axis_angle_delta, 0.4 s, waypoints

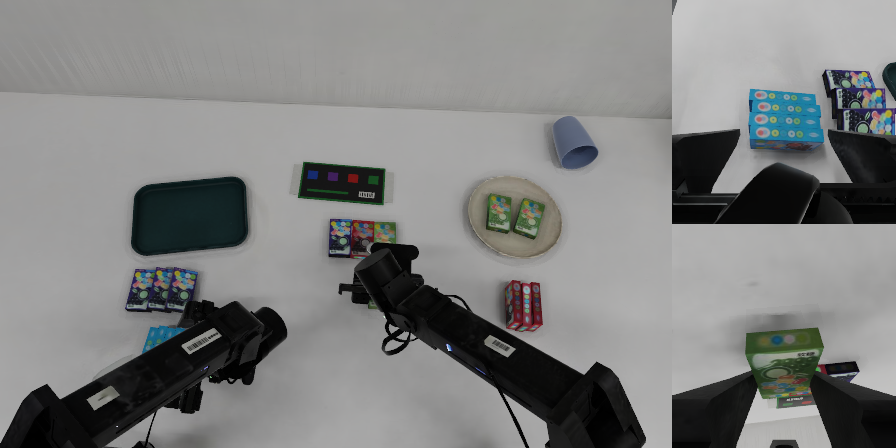R 357 -64 39, 57 9 -82, 0 99 11, 46. L 199 288 69, 17 69 -70, 98 -9 16, 87. Camera 18 18 883, 48 1 -88, 4 -100 1

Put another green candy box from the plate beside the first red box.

right position: 0.0 0.0 -0.5; rotation: 0.57 -0.82 -0.01 0.1; gripper: 4.0
left position: 0.1 0.2 -0.4; rotation: 0.52 -0.01 -0.86 0.2; gripper: 8.8
